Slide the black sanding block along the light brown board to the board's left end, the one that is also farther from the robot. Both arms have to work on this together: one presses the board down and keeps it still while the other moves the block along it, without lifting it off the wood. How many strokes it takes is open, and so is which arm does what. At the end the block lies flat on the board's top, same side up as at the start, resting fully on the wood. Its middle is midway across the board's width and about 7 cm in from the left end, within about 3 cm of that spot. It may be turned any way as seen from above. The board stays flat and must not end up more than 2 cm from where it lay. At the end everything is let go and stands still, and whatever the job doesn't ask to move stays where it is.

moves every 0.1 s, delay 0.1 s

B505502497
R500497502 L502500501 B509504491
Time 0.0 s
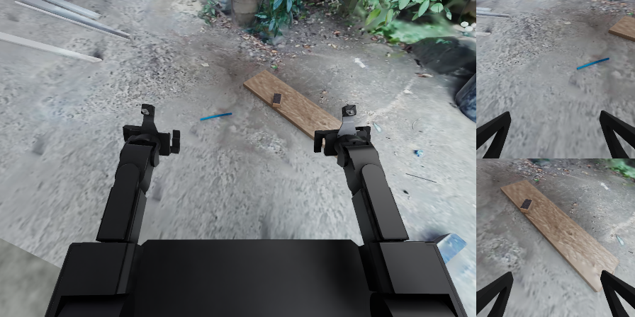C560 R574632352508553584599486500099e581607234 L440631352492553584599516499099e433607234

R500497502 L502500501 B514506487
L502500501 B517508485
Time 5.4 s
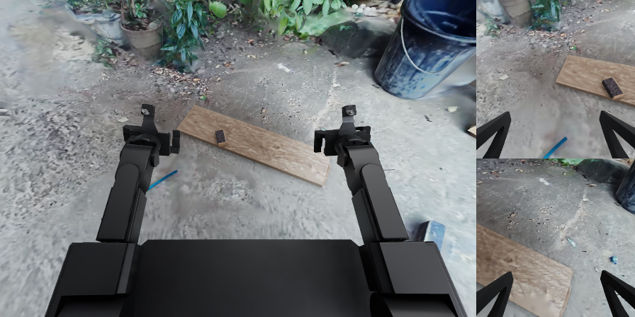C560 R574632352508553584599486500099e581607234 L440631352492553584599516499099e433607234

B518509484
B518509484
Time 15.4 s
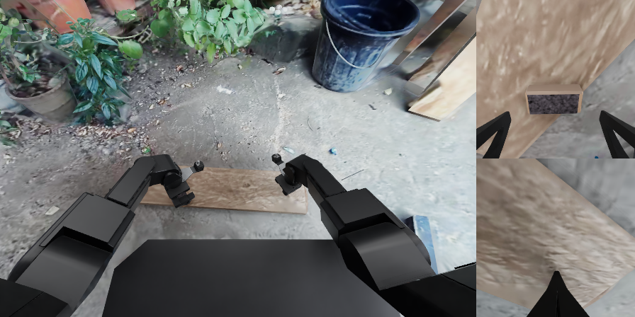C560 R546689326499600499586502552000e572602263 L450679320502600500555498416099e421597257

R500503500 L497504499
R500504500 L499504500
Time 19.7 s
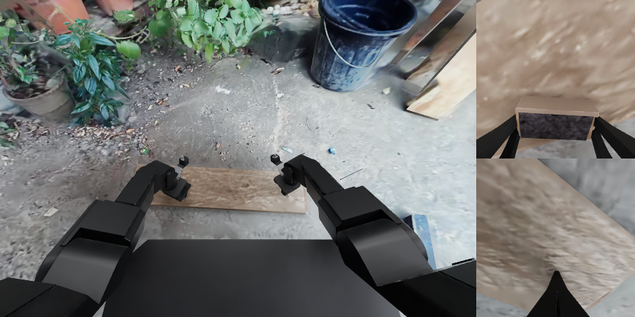C560 R545690326499600499585502552000e571601264 L443689323502600502590499457072e427600256

R503503499 L457497514501496500500
R503503499 L461499512
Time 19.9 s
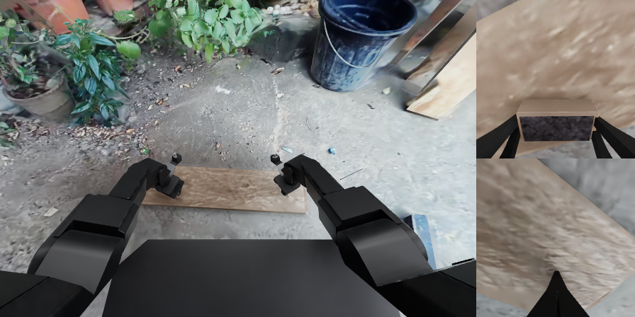C560 R545690326499600499585502552000e571601264 L436688326502600504591500458072e425598260

R503503499 L464500509500497500500
R503503499 L473501503
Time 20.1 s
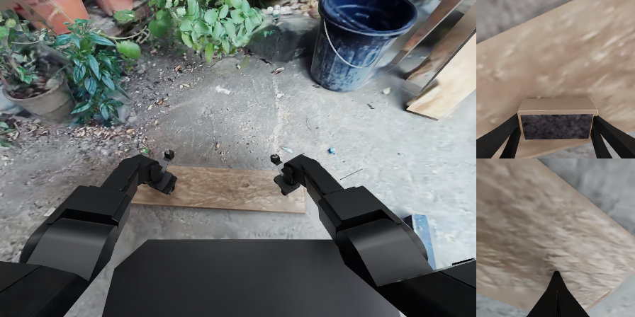C560 R545690326499600499585502552000e571601264 L430688330503600505591499460072e422595264

R503503499 L476501500
R503503499 L477503500499500501500
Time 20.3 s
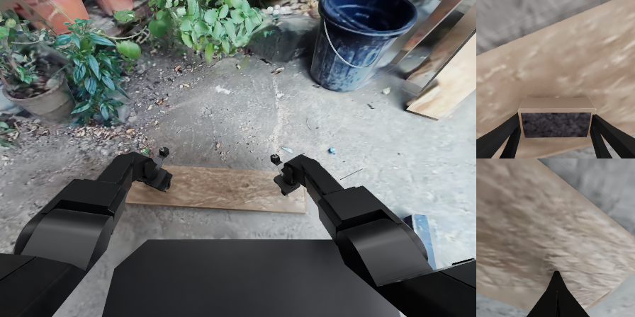C560 R545690326499600499585502552000e571601264 L427688331503600506592499461072e421593267

R503503499 L476500503
R503503499 L478499501
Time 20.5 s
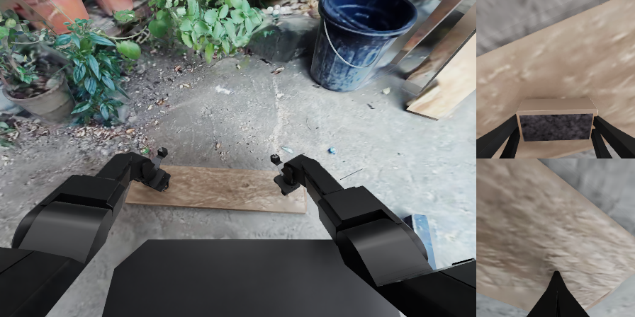C560 R545690326499600499585502552000e571601264 L424688332504600506591499460072e421591270

R503503499 L482500499500498501500
R503503499 L485502497
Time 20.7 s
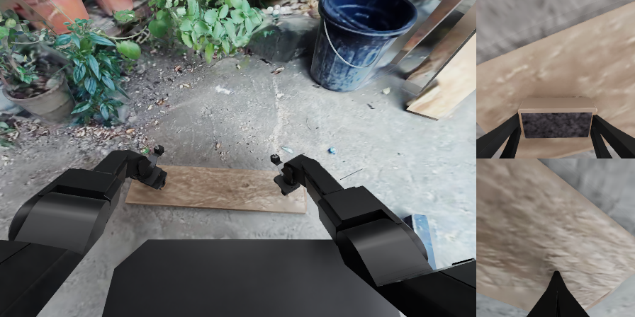C560 R545690326499600499585502552000e571601264 L422688334504600507592499460072e420589272

R503503499 L484501498
R503503499 L483499500
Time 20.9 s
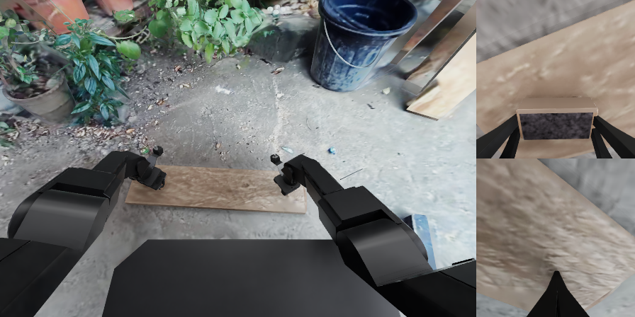C560 R545690326499600499585502552000e571601264 L421688333504600507592499460072e420588274

R504503499 L484499500
R503503499 L485500498
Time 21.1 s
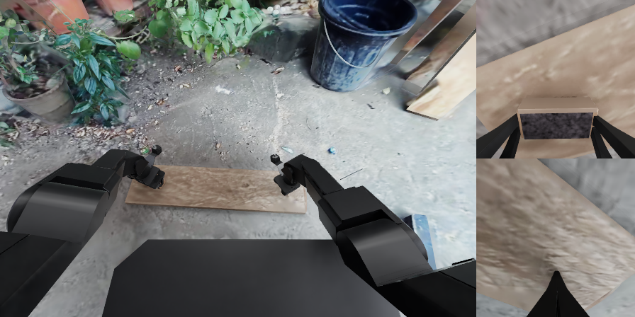C560 R545690326499600499585502552000e571601264 L419688335504600507592499460072e420586276

R503503499 L486500497
R503503499 L489501496
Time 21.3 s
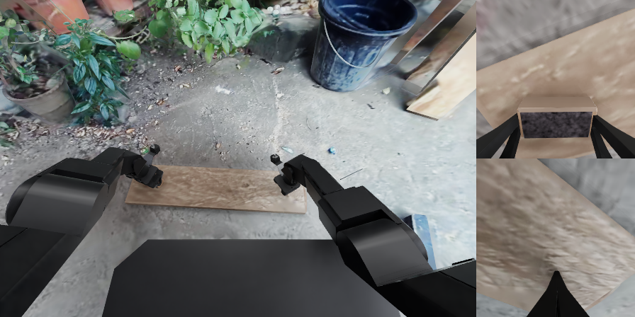C560 R545690326499600499585502552000e571601264 L418688335504600508592499460072e420583279

R503503499 L493501496
R503503499 L496502495
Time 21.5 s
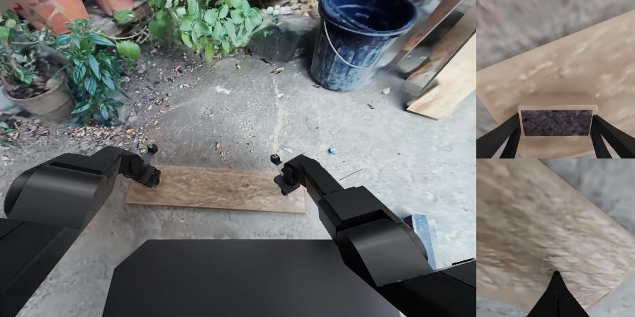C560 R545690326499600499585502552000e571601264 L416688335503600507592500461072e420581281

R503503499 L499502496
R503503499 L500502497e498503496
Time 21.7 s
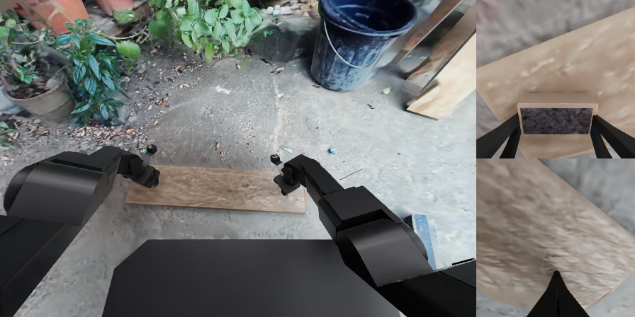C560 R545690326499600499585502552000e571601264 L415688334503600507592500461072e420581282

R503503499 Le498503495
R503503499 L505499503502496496500
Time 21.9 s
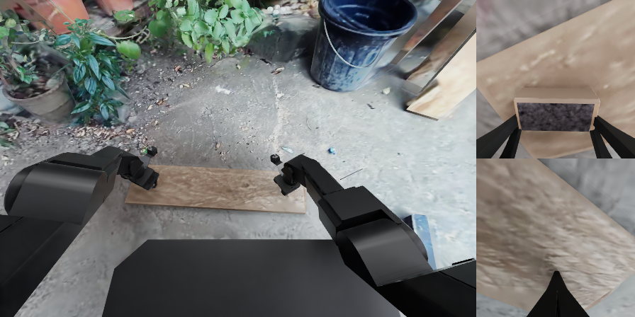C560 R545690326499600499585502552000e571601264 L414688334501600505591501459072e420581282

R503503499
R503503499
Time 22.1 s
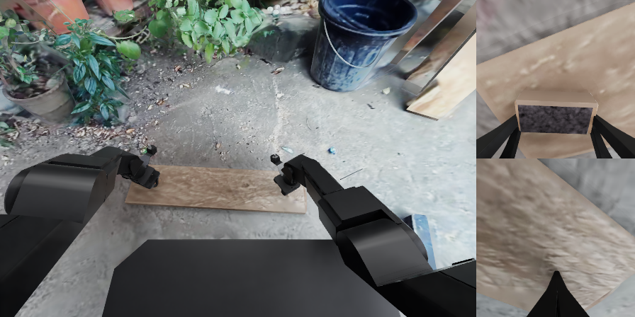C560 R545690326499600499585502552000e571601264 L415688334503600506592500461072e420581281

R503503499
R503503499 Le499499500
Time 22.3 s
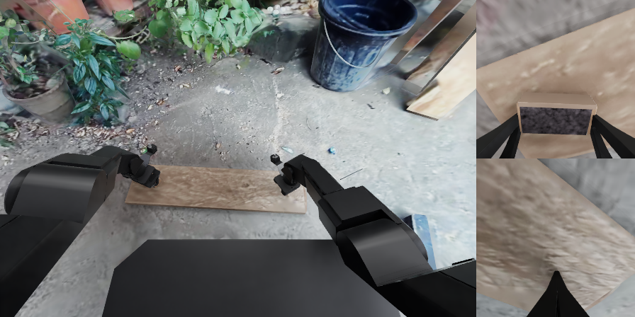C560 R545690326499600499585502552000e571601264 L416687335503600507592500461072e420581281

R503503499 L498503496e499499501
R503503499 L493504492498504504500
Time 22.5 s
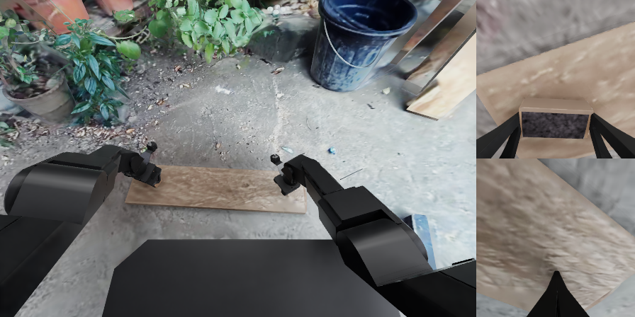C560 R545690326499600499585502552000e571601264 L416687336504600508592500461072e420581282

R503503499 L501502496499498499500
R503503499
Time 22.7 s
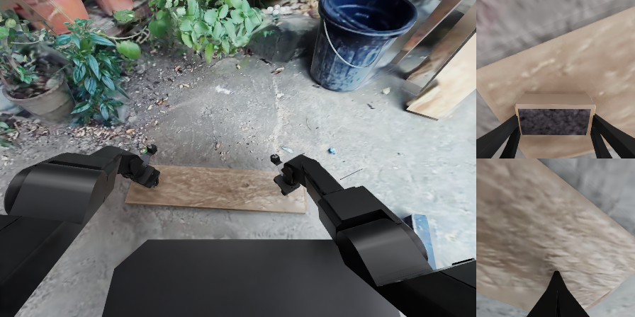C560 R545690326499600499585502552000e571601264 L415688335502600507592500460072e420581282

R503503499
R503503499 L498501498
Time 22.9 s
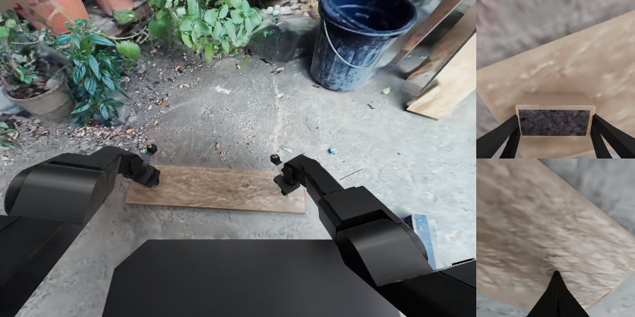C560 R545690326499600499585502552000e571601264 L416688335503600507592500461072e420581281

R503503499
R503503499
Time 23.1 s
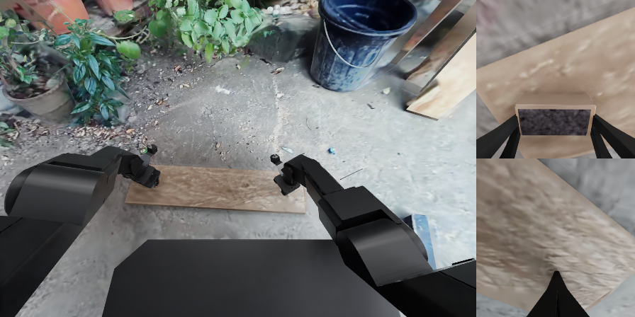C560 R545690326499600499585502552000e571601264 L416688335503600507592500461072e420582281

R503503499
R503503499
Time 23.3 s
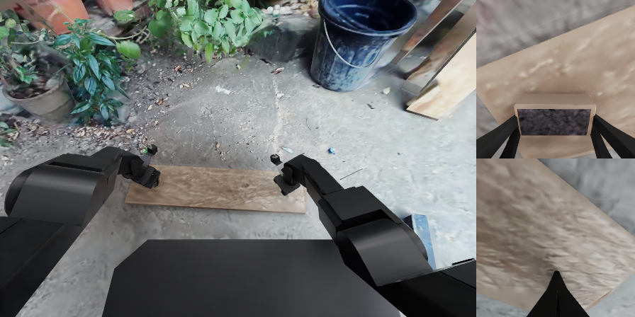C560 R545690326499600499585502552000e571601264 L416688335503600507592500460072e420582281

R503503499 L499499500500499500528
R503503499 L500499500500499500528
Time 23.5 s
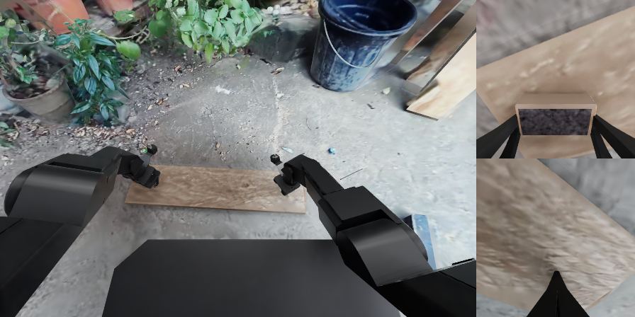C560 R545690326499600499585502552000e571601264 L415688335503600507592500461077e420582281

R503503499 L500497501501500499516e496508488
R503503499 L501494502e495509485
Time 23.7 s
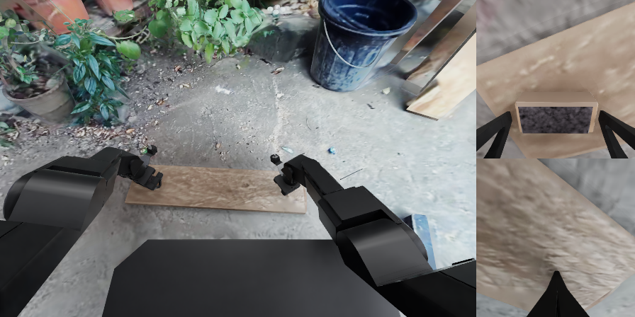C560 R545690326499600499585502552000e571601264 L415688334502600506592500460098e419583279

R503491499500500500540 L499485504
R503479499500500500540 L500478504
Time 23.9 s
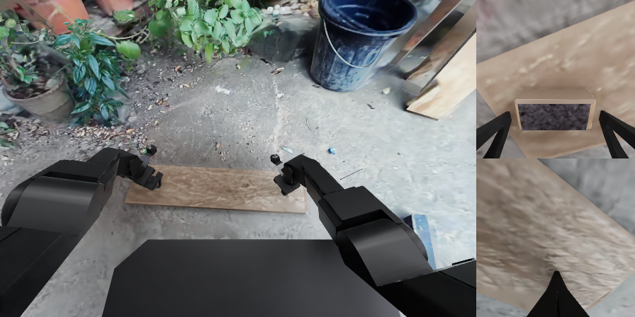C560 R545689326499600498585502553004e571601264 L415687333503600505592499461099e418585275

R502468504502501501540 L500470507503501500500
R505467502503501501531 L501463510504501500500
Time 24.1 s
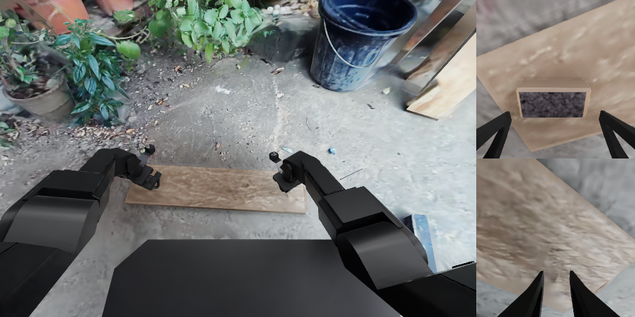C560 R544684326499600497585502553035e571602262 L415683332503600503592498461099e416589269

R508471502503501500518 L500464512505500500500
R507474502503501500508 L500469509504500500500
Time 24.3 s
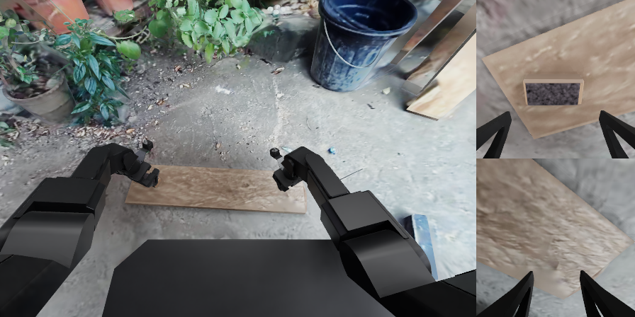C560 R544678326499600497585502553055e572603259 L415677333503600504592499461099e415591263

R505485501 L500482504
R506495500 L500492503
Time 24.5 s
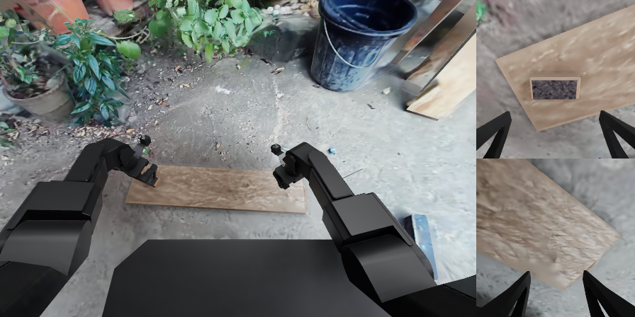C560 R544674327499600499585501553059e573604257 L415672334503600506592500460099e414592261

R508501496 L500498500
R508502496 L499499498
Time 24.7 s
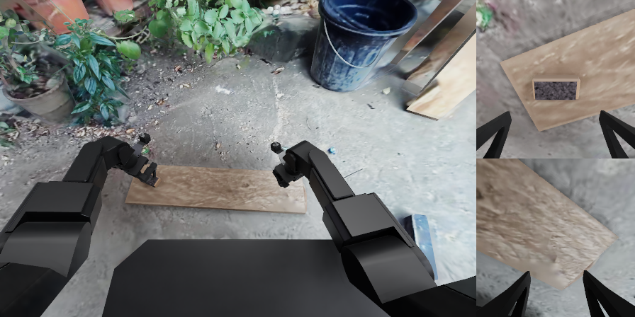C560 R543673328499600500585501553059e573604257 L415671335503600507592500460099e414592260

R508501496 L499499499
R508501496 L499499499
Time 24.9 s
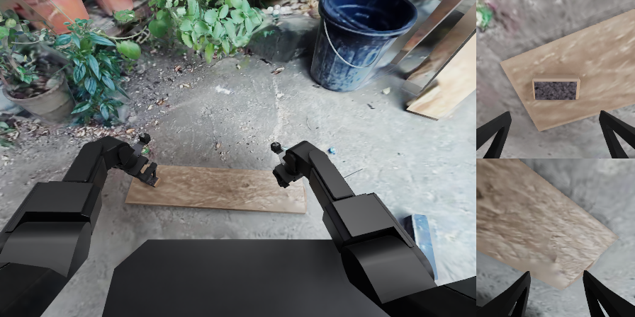C560 R544673328499600500585501553059e573604257 L415671335503600507592500460099e414592260

R506501497
R503500499
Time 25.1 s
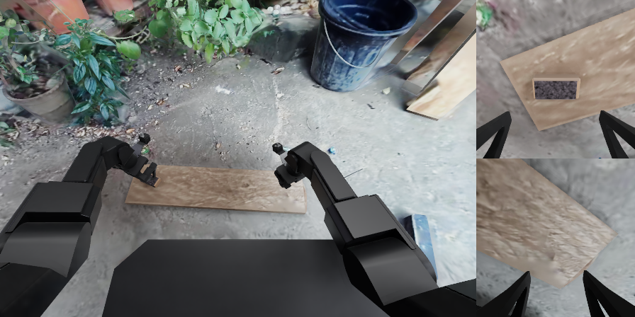C560 R545673327499600500585501552059e573604256 L415671335503600507592500460099e414592260

hold
hold
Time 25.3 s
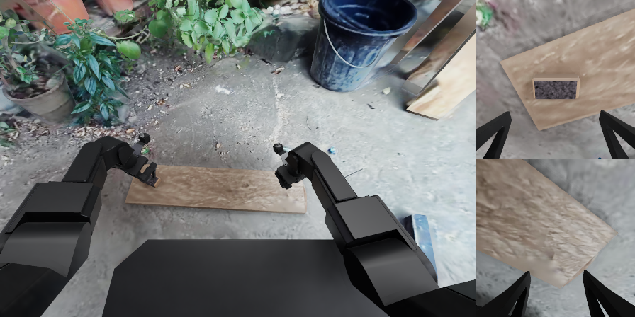C560 R545673327499600500585501552059e574604256 L415671335503600507592500461099e414592260

hold
hold
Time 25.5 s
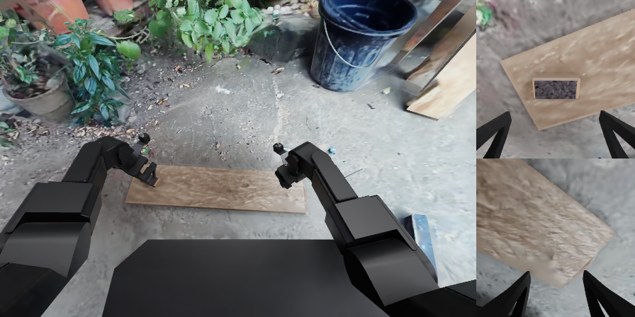C560 R545673327499600500585501552059e574604256 L415671335503600507592500461099e414592260

hold
hold
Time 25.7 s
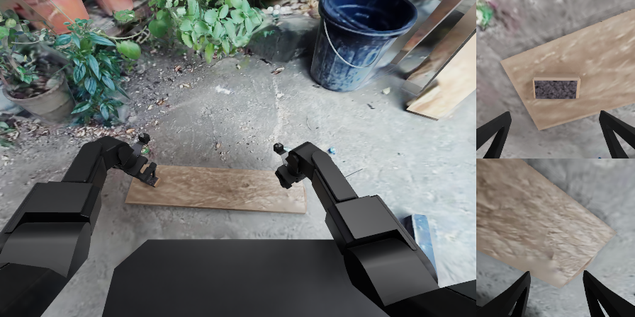C560 R546673327499600500585501552059e574604256 L415671335503600507592500461099e414592260

hold
hold
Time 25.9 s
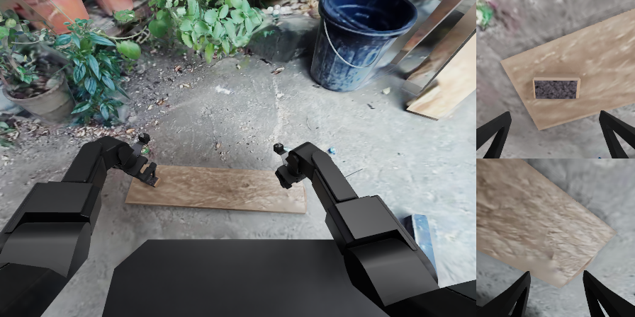C560 R546673327499600500585501552059e574604256 L415671335503600507592500461099e414592260

hold
hold
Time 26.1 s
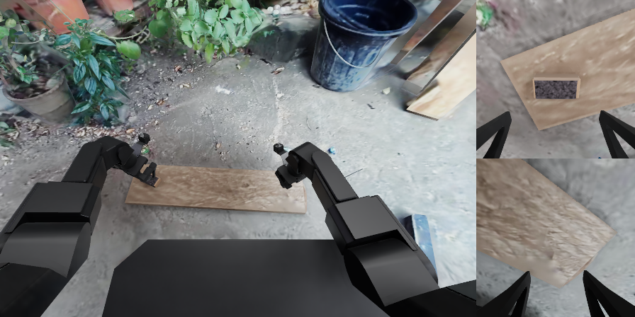C560 R546673327499600500585501552059e574604256 L415671335503600507592500461099e414592260

hold
hold
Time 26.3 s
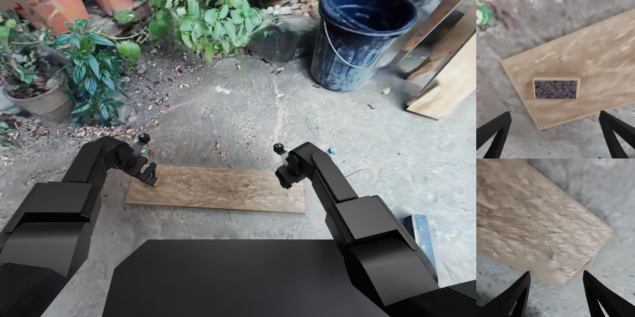C560 R546673327499600500585501552059e574604256 L415671335503600507592500461099e414592260

hold
hold
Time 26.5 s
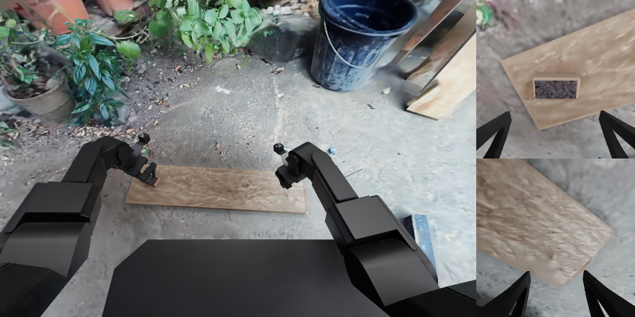C560 R546673327499600500585501552059e574604256 L415671335503600507592500461099e414592260

done
